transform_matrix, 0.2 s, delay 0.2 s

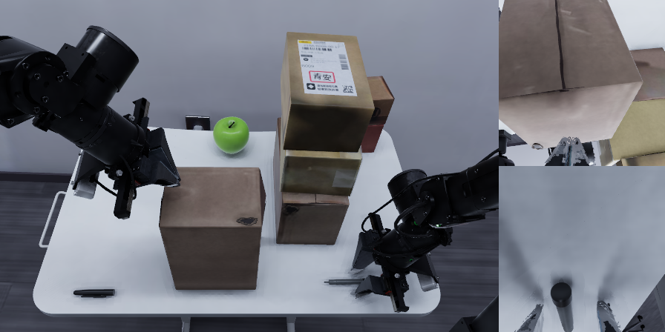R 192 -217 23, -2 37 -93, -100 -1 2, 37. L 235 86 250, 12 -51 -85, 99 -3 16, 0. Camera -120 -4 698, 65 -3 -76, -2 -100 2
right matrix: -0.001 -1.000 -0.024 0.192 -0.927 -0.008 0.374 -0.217 -0.374 0.022 -0.927 0.023; gripper: 0.037
left matrix: 0.101 0.987 0.122 0.235 0.860 -0.025 -0.510 0.086 -0.500 0.156 -0.852 0.250; gripper: 0.000

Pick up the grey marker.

right matrix: 0.004 -1.000 -0.018 0.194 -0.927 -0.010 0.376 -0.217 -0.376 0.015 -0.927 0.013; gripper: 0.038
left matrix: 0.100 0.987 0.122 0.235 0.860 -0.024 -0.509 0.087 -0.500 0.156 -0.852 0.250
